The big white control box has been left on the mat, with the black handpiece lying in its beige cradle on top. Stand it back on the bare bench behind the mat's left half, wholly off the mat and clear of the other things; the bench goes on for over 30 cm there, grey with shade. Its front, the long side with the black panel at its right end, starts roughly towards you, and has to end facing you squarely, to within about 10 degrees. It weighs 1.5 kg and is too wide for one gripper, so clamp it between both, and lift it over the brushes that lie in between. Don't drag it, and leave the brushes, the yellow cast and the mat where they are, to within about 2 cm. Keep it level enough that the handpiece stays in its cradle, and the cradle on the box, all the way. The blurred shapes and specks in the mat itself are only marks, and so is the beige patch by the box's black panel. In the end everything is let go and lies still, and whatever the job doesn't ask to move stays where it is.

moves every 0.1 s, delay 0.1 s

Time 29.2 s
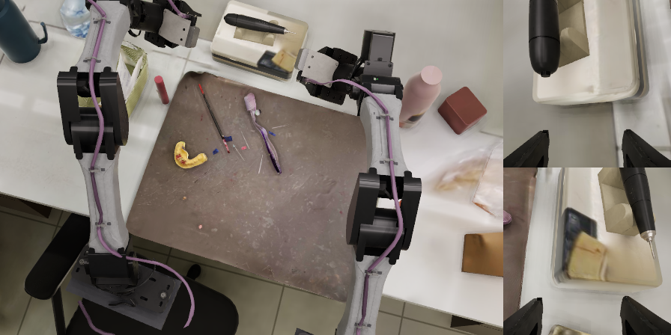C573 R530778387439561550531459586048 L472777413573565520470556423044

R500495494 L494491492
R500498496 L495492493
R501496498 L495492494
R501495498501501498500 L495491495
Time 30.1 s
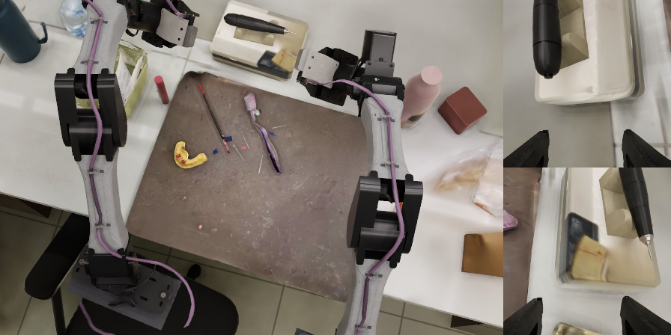C573 R529777386439562550531461587048 L471776412573566519470555422044

R500493500502501498500 L495491495
R500493500502501498500 L495491496
R500493500502501498500 L495491496
R501491501502501498500 L495491496
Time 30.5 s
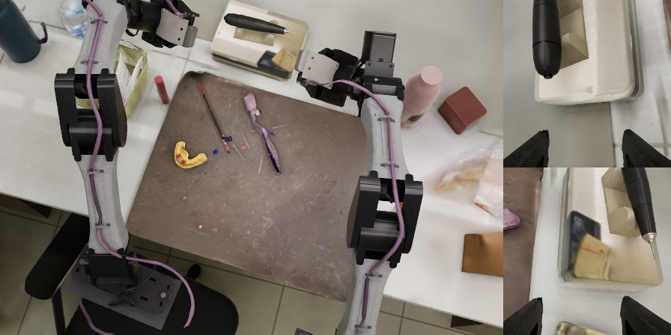C573 R530777385439562549531461587048 L471776412573566519470555422044

R501491501503501498500 L495491496
R501491501503501498500 L495491496
R500491501503501498500 L496491496
R501490502503501498500 L497492497
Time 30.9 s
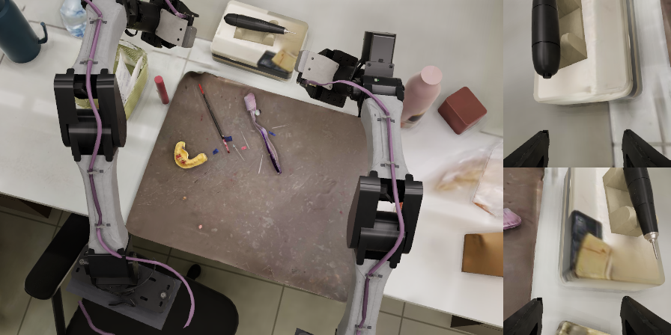C573 R530778385439562549531462587048 L471776411573566519470555422044

R501490502503501498500 L498496498
R501490502503501498500
R501490502503501498500 L499502499
R501490502503501498500 L499502499
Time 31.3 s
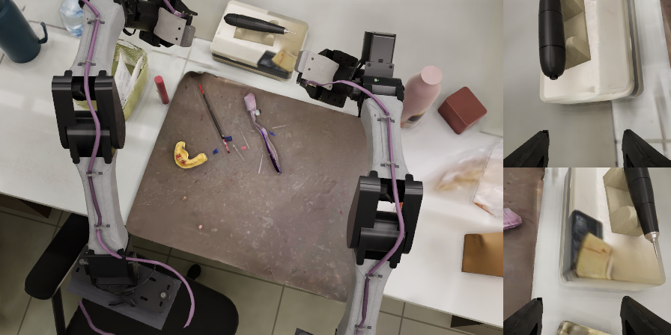C573 R530778385439562549531462587048 L470774411573566519470556423044

R501490502503501498500 L498501500
R500491502503501498500 L499502500
R500494502 L499502500
hold
R500502501
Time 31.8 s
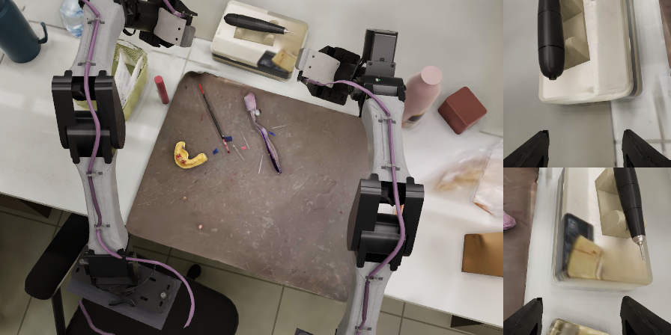C573 R530775386440562551531459586048 L470774411573566519470556423044

R499503500
R499503500 L499501500
R499502500
hold
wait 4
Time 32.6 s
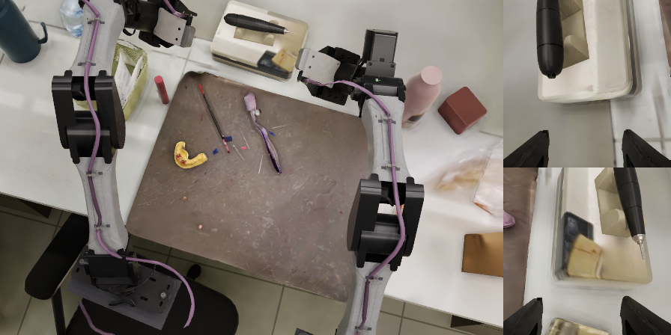C573 R530775386441562551531459586048 L470774411572566519469556423044

hold
hold
hold
hold
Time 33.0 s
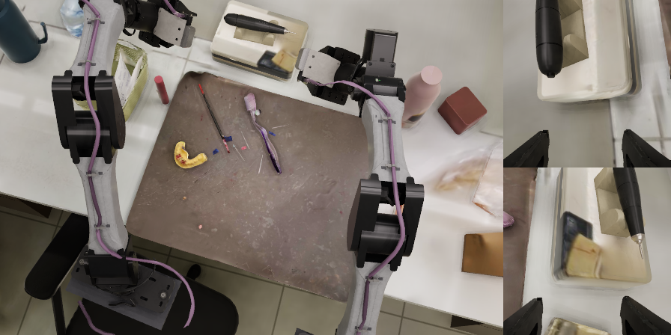C573 R530775386441562552531458585048 L470774411572567519469556423044

done
